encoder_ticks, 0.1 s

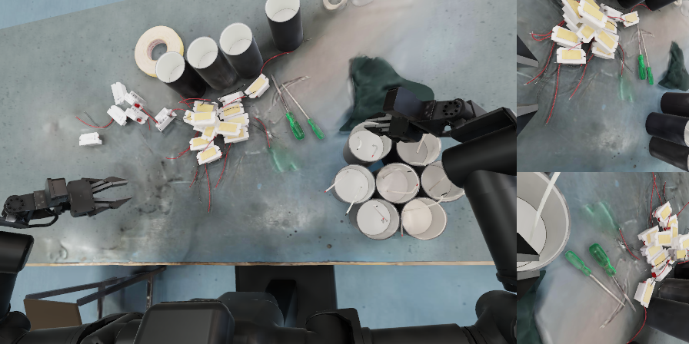R joints 66 -98 -65 -93 -49 18 65, 468 -380 184, 22 60 -77, 94 -33 1, 9. L joints 87 84 114 -132 59 50 -64, 337 269 282, 17 -62 -76, -97 -26 0, 36. Camera 284 -228 909, 12 20 -97, -6 -98 -21
2795,928,1311,988,1492,2257,2783,9,3040,3000,3342,543,2722,2619,1323,36

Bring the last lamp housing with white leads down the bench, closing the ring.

2802,946,1319,986,1501,2240,2789,0,3040,3000,3342,543,2722,2619,1323,36
